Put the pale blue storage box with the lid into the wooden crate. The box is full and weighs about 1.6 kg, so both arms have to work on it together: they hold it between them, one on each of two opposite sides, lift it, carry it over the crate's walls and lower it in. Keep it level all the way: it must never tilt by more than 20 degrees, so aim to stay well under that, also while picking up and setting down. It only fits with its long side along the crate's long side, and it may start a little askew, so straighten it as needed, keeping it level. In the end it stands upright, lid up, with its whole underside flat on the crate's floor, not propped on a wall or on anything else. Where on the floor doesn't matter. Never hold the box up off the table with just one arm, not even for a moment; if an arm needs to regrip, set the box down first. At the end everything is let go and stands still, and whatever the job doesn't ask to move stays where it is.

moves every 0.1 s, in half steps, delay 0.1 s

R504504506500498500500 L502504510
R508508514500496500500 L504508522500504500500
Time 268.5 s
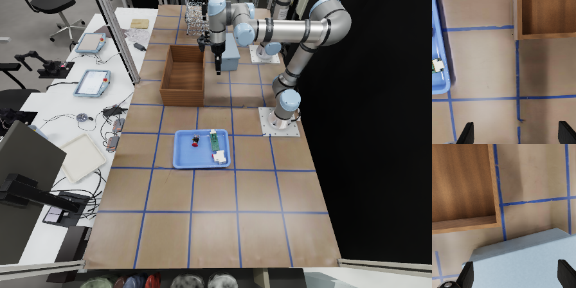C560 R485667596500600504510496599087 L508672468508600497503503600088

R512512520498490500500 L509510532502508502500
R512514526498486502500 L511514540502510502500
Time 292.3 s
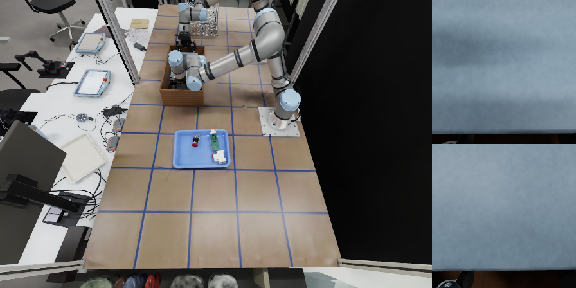C560 R450728574501595468400501500087 L450727491499595532600500501088

R502504490 L502506506
R500504490 L502506504
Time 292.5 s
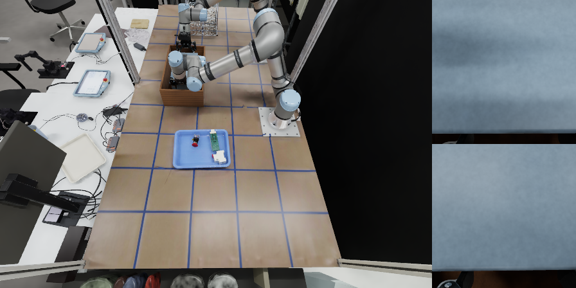C560 R450728574501595468400501500087 L450728491499595532600500501088

R500504490 L502506504
R500504490 L502508504
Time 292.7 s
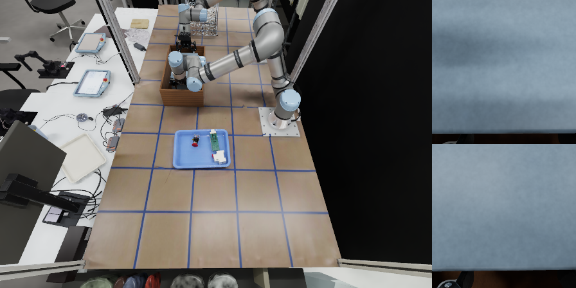C560 R450729574501595468400501500087 L450728491499595532600500501088

R500504490 L502508504
R502506492 L502508504
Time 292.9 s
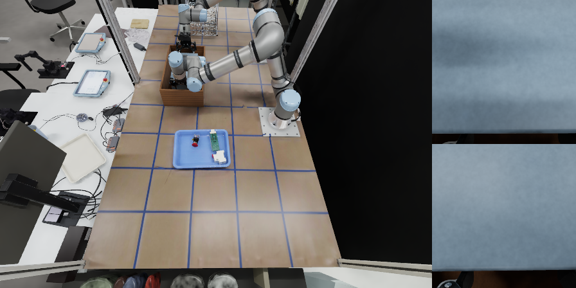C560 R450729574501595468400500500087 L450728491499595532600501501088

R502508492 L502510502
R502508492 L504510502
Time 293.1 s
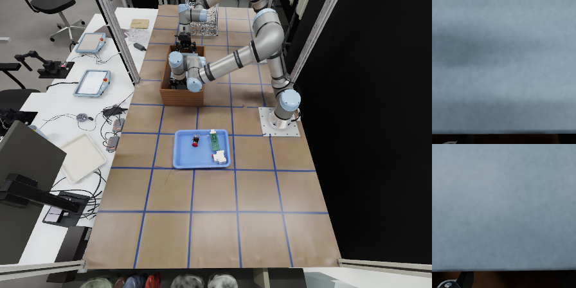C560 R449729574500595468400500500087 L450729491499595532600501501088

R502508494 L504510500
R502506494 L504508500
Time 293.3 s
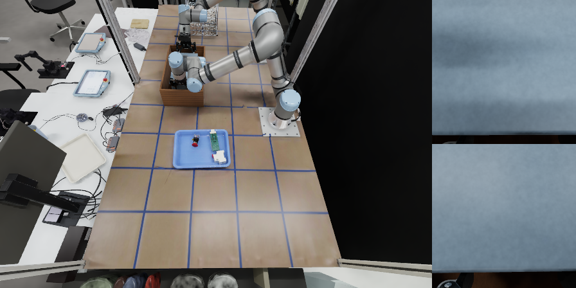C560 R450729574500595467400500500087 L450729492499595532600501501088

R502504496 L504508500
R502504496 L504506500
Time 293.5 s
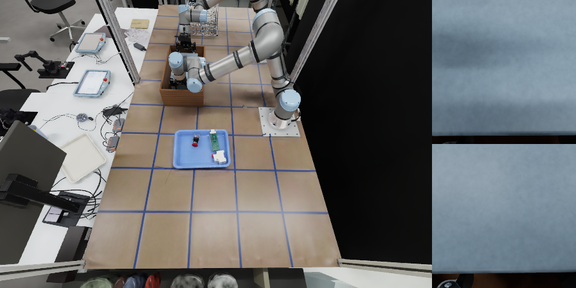C560 R450730574500594467400500500087 L450729492499595532600501501088

R502502496 L504506500
R502502496 L504504500
R502502496 L504504500
R502502496 L504504500
R502502496 L504504500
R502496504 L504498492
R502488510 L504492486
R502466518 L504470478
